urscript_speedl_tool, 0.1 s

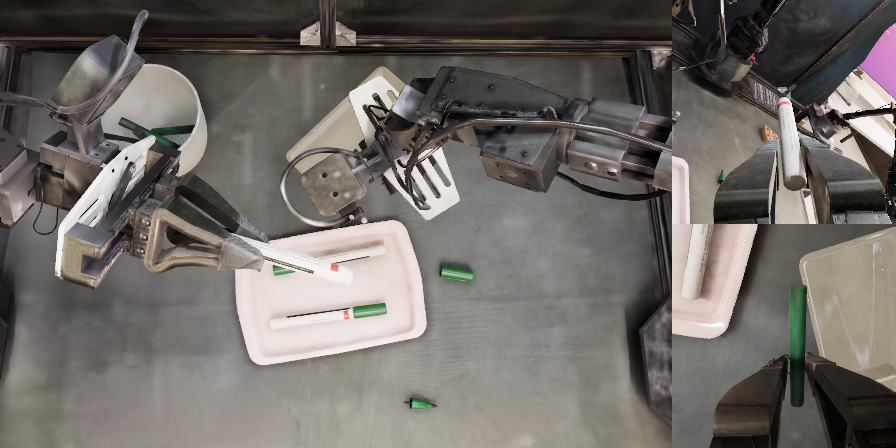R 64 632 227, -13 99 8, -52 -14 85, 8. L -57 412 86, 95 10 -29, -13 -72 -68, 13. Camera 703, 1 97 25, 100 -1 0

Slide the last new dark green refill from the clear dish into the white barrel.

speedl(in_tool([0.029, -0.135, -0.060, -0.05, 0.10, 0.35]), a=5) # right
rq_move(255) # right
speedl(in_tool([-0.095, -0.096, 0.044, -0.22, 0.03, -0.59]), a=5) # left
rq_move(255) # left
